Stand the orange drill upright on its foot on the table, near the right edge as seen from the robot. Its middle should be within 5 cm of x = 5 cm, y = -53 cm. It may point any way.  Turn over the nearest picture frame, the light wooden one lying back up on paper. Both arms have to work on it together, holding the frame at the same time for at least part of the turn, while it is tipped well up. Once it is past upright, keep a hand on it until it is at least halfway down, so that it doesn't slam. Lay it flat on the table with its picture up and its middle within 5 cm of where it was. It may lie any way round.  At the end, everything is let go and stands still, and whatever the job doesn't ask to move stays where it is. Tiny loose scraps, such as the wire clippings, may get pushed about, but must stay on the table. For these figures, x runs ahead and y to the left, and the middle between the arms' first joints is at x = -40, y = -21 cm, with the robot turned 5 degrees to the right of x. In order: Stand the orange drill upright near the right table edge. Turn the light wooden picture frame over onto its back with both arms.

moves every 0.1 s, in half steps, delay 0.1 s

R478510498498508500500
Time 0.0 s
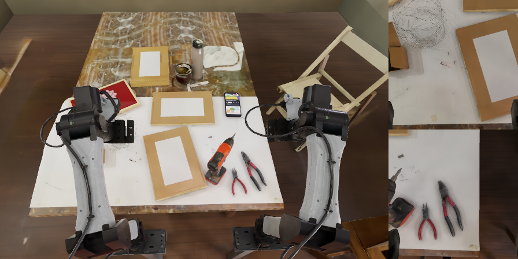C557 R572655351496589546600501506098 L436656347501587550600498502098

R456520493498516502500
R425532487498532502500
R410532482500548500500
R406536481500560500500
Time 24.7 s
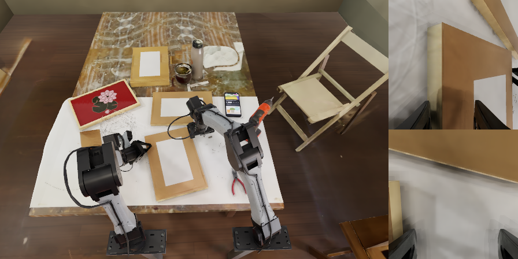C557 R507731399497597524595495531069 L447728375552558562561423521037

R389516421473474533500 L614350488503526496500
R398518427475476534500 L632344502504528501500
R407518433477478532500 L642344514508528502500
R414520438478478530500 L652360516506526501500
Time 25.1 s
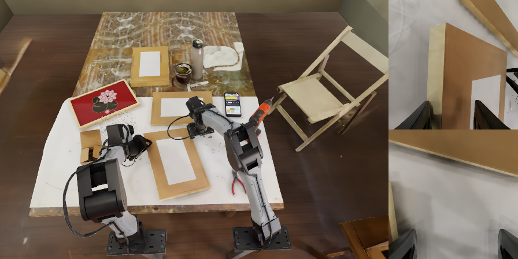C557 R508731399498597523595495530069 L451713374538572558572437531037

R424522442478480528500 L656374516505524497500
R437520449480482527500 L660392517503522496500
R448518455483484525500 L662410518500520498500
R455518459483486525500 L658428517498516500500
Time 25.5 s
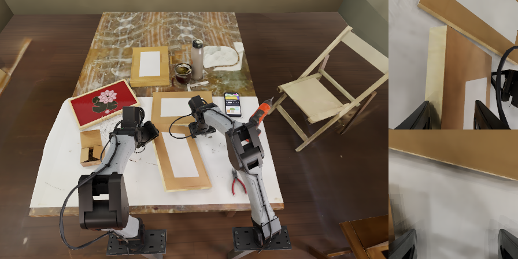C557 R510731400497597523596496529069 L461696378525578558581450532037

R465518462483488525500 L649450517496512501500
R476512467482490527500 L626482515489512502500
R487506471482490527500 L600508511487510506500
R512492480480492539500 L582526510484508509500
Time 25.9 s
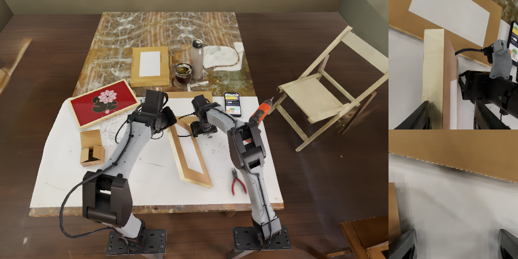C557 R511732400492597521596502528069 L477683384523576560584454527037

R535480489477496553500 L572534508486508511500
R527468487479496555500 L566542507485506513500
R521460486482496549500 L560544504485504513500
R509440477487494546500 L556548503485504513500
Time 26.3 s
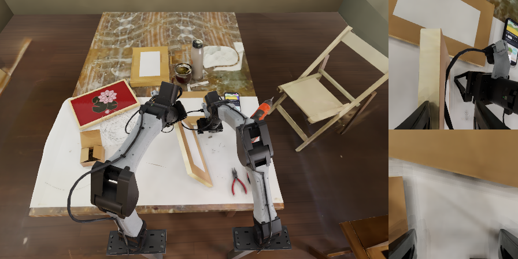C557 R516730401469594511593527525069 L484680387519578560588459526037

R501420476492494551500 L555550503485502513500
R506408458512498541500 L553556502483502515500
R518402440531504531500 L552558504485500515500
R525406425544508517500 L550562506485500515500
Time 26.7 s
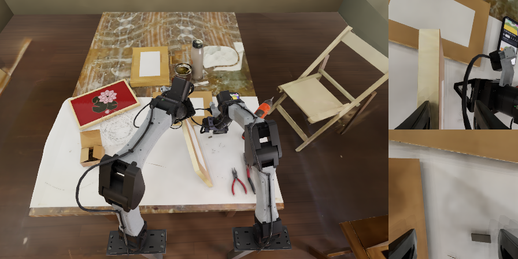C557 R518723395452587513586544525069 L491678389516579559590463525037

R530420420543512508500 L544566505484498517500
R535438417540516502500 L536572503482496519500
R541452416537520497500 L530574504484496519500
R539452416538520493500 L520574502484496517500
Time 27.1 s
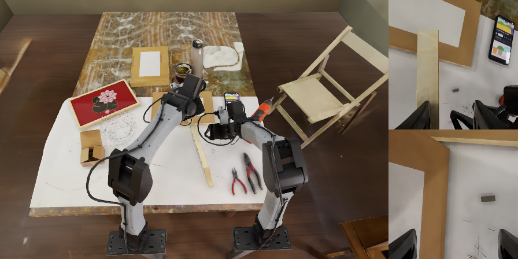C557 R521712385450579535586541530069 L498677391515579560591465523037

R539446418540522492500 L510576500484494517500
R538434420543520486500 L503578496482494517500
R539426418544520484500 L497578493483494515500
R535410425543518480500 L495578493481494515500
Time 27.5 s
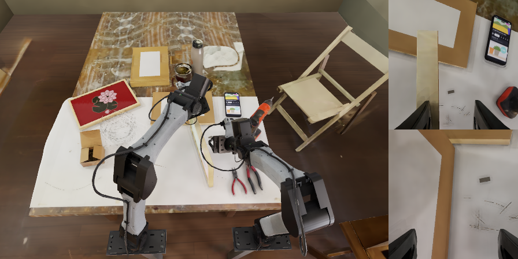C557 R525701368456569557590529533069 L502677392513578561591467523037

R534400431540518475500 L493578493481496515500
R528394438532516470500 L493578493483496515500
R527392446527516467500 L495578493483496515500
R508376459531514467500 L493578493483496515500
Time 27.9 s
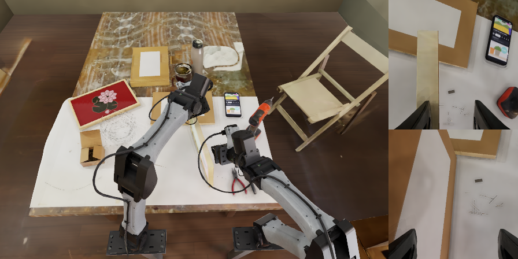C557 R526687354467567566593511534069 L502677392513579560592467523037

R493366464534512470500 L495578493483496515500
R461410468528514481500 L495578493483496513500
R436454473522518490500 L495578493483496513500
R448488486513520496500 L494578491481496513500
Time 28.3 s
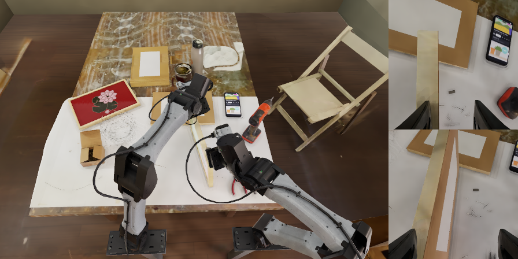C557 R515672346472562573592495539069 L501677392513579560592467523037

R474496497510522500500 L494580491481496515500
R503482507511520504500 L496578491481496513500
R509474508511516506500 L495578493483496513500
R513476509509512506500 L495578493483496513500
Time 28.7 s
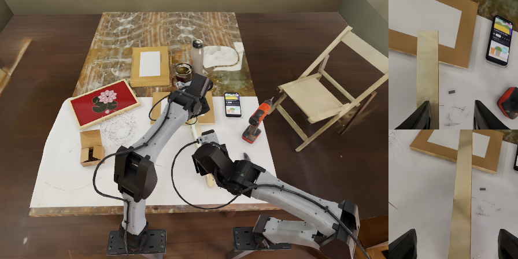C557 R510674344478562575594492534069 L501677392513579560592467523037

R509480508507508505500 L496578491481496513500
R509482506507506504500 L494580491481496515500
R507482505506506503500 L496578491481496513500
R507482505506504503500 L495578493483496513500
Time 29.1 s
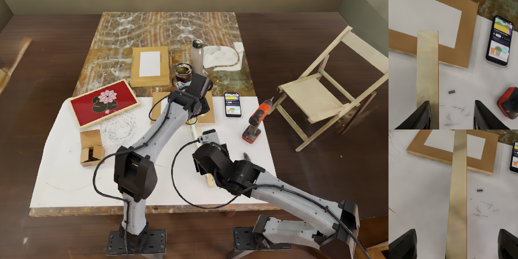C557 R511673345480561577595492531069 L501677392513579560592467523037

R504486503503502505500 L495578493483496513500
R504492501 L496578491481496513500
R504494501 L494580491481496515500
R502496500 L496578491481496513500
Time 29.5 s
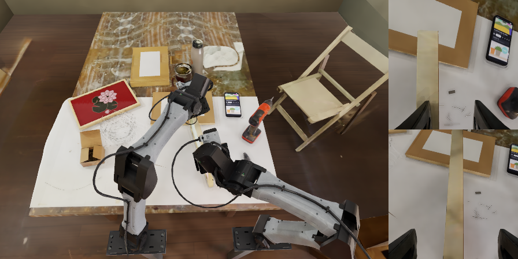C557 R511672345480560578595492531069 L501677392513579560592467523037

L495578493481496513500
L495578493483496513500
L495578493483496513500
R503516494499504504495 L496578491481496513500
R506532489498508508495 L494580491481496515500
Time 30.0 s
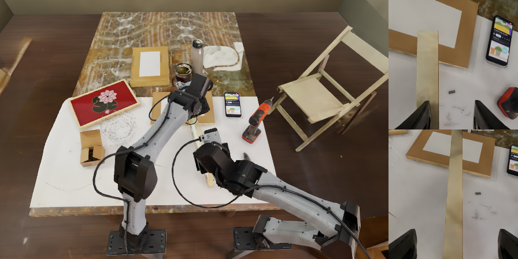C557 R511671345479559578595494530068 L501677392513579560592467523037

R510554490497508506488 L495570493484496511500
R513578488496506499490 L497562493486498509500
R510576490495504495490 L497550495488498508500
R510566490495502493494 L497538495491498506500
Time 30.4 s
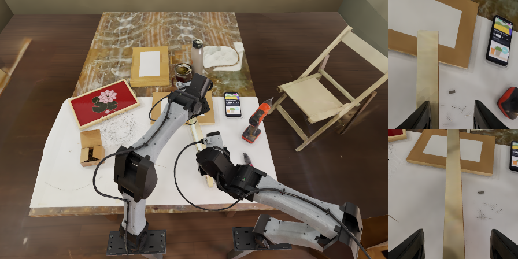C557 R512678344479558579596499527054 L501677392513579560592467523037

R507548493497502495473 L499518496495500503500
R507540493497500495475 L500500498500500500500
R505532493497500493488 L489492496496500520527
R505528493495500493500 L478482496495500538527
